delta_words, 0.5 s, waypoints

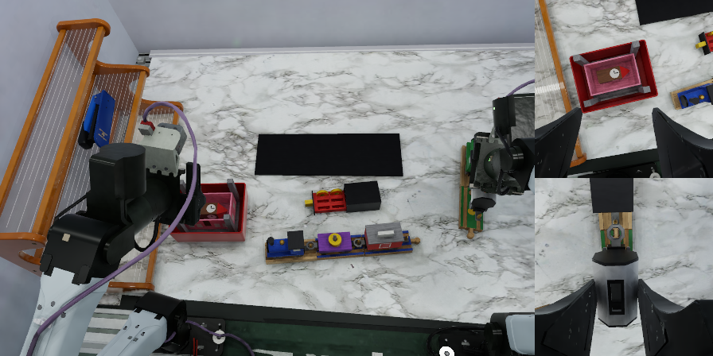R 335 767 399, 14 88 46, 97 -2 -24, 40. L -227 644 349, 21 64 74, 96 -1 -26, 70. Camera 865, -10 86 50, 99 12 0

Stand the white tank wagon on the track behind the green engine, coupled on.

R right 3 down 19 away 6 tipnear 1 ccw 1 close 40 L right 0 tipaway 0 open 1
